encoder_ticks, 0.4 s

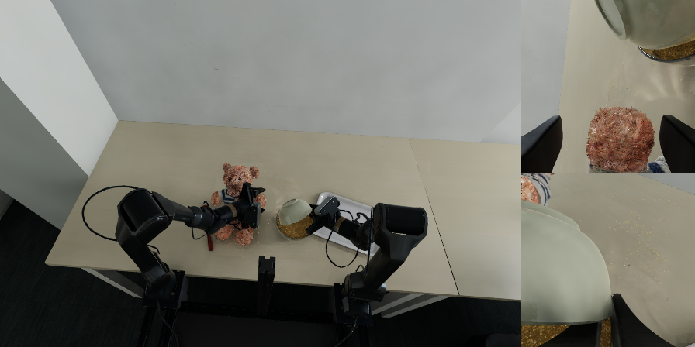R joints -1 98 -12 -56 -62 8, 274 -159 88, 60 68 -43, 75 -66 1, 6. L joints -45 96 -27 1 -39 66, 276 12 118, 63 -65 -44, -57 0 -82, 71. Camera -195 -11 961, 57 3 -82, 7 -100 1
2040,3164,1907,1412,1346,2137,6,1532,3140,1739,2054,1608,2797,71

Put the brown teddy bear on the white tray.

2043,3163,1907,1415,1348,2137,45,1532,3148,1741,2045,1623,2806,31
